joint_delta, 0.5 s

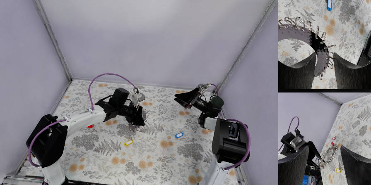R joints -11 116 63 65 -66 77, 466 -219 226, 56 83 9, 39 -16 -91, 66. L joints -33 104 75 -11 37 -10, 328 -33 157, 19 -83 -53, -73 -48 49, 34. Camera -87 -32 847, 67 4 -74, 9 -100 3

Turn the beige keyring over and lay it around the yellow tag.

R500497500502498496501 L388500523294260569466
